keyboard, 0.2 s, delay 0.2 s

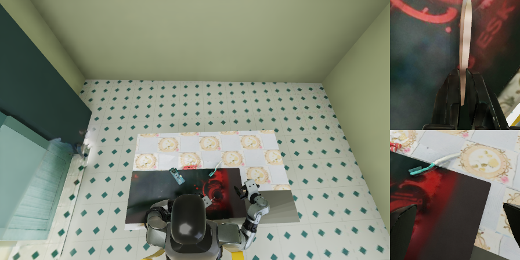R 262 1010 236, -34 59 73, 92 3 40, 82. L 35 1118 127, 30 93 21, 57 0 -82, 6. Camera 1156, 0 87 50, 100 0 0

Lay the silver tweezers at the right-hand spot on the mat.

L> d1 f5 s1 x6
